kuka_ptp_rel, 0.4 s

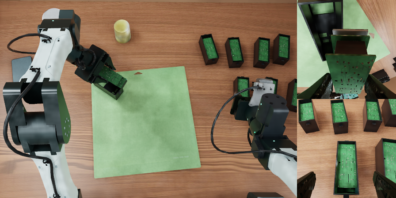R joints 0 73 21 15 6 2, 334 -271 93, 80 -10 -59, -12 -99 1, 73. L joints 0 125 101 -69 33 -49, 408 165 109, -4 -52 -85, 79 -54 30, 34. Camera 45 49 863, 35 -1 -94, -2 -100 1

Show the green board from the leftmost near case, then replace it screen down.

R: GRIP(73.6)
L: PTP_REL {A1 0.02, A2 0.09, A3 0.07, A4 0.00, A5 0.01, A6 -0.01}
L: GRIP(23.0)
